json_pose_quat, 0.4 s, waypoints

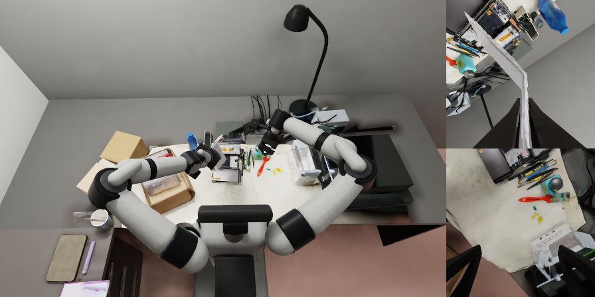R 383 -169 320, 6 8 -99, 85 -53 1, 89. L 376 86 298, 71 -9 -70, 48 79 38, 10. Camera -182 25 1226, 52 0 -85, -2 -100 -1
{"right": {"position": [0.383, -0.169, 0.320], "rotation": [0.020, -0.873, -0.486, -0.048], "gripper": 0.089}, "left": {"position": [0.376, 0.086, 0.298], "rotation": [0.380, 0.312, 0.867, 0.082], "gripper": 0.010}}

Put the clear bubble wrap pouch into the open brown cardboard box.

{"right": {"position": [0.384, -0.172, 0.322], "rotation": [0.020, -0.873, -0.485, -0.046], "gripper": 0.090}, "left": {"position": [0.336, 0.165, 0.315], "rotation": [0.364, 0.266, 0.893, 0.000], "gripper": 0.000}}
